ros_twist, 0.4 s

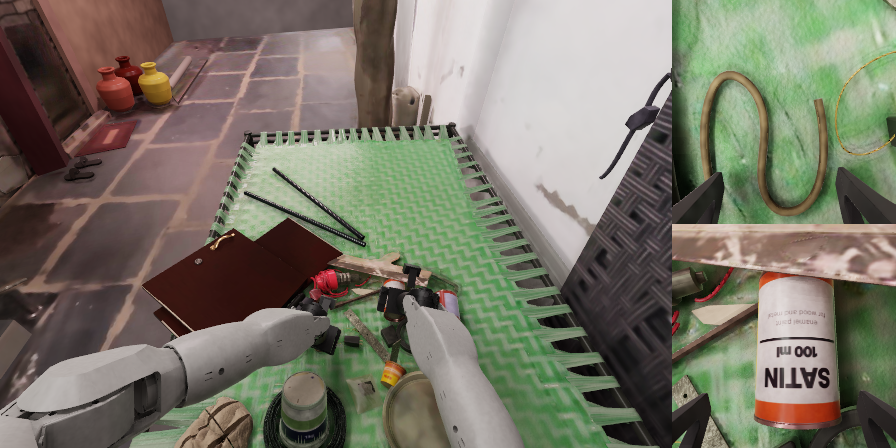R 709 -111 73, 59 11 -80, -11 -97 -21, 89. L 620 112 15, 28 -5 -96, -33 -94 -5, 67. Base. Camera 155 62 886, 74 0 -68, 0 -100 0

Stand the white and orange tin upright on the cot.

right_twist: {linear: {x: 0.023, y: 0.012, z: -0.066}, angular: {x: 0.03, y: 0.08, z: 0.02}}
right_gripper: {position: 0.089}
left_twist: {linear: {x: 0.000, y: 0.006, z: 0.000}, angular: {x: 0.00, y: 0.00, z: 0.00}}
left_gripper: {position: 0.086}
cmd_vel: {linear: {x: 0.000, y: 0.000}, angular: {z: 0.000}}
